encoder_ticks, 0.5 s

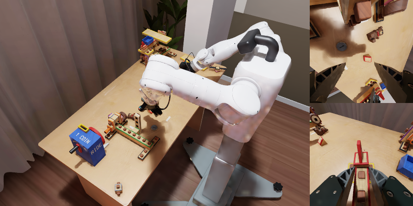R joints -35 -20 -1 -99 70 13 0, 471 -226 61, 59 41 -69, 57 -82 0, 31. L joints -29 -62 65 -106 123 -9 14, 423 100 101, 22 -31 -92, 93 -23 30, 75. Camera -79 816 1036, 39 -58 -71, -83 -56 0
1653,1826,2042,920,2847,2201,2054,31,1718,1346,2785,843,3452,1948,2202,75

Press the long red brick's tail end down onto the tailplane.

1645,1815,2037,933,2844,2193,2053,0,1718,1346,2785,843,3452,1948,2202,76
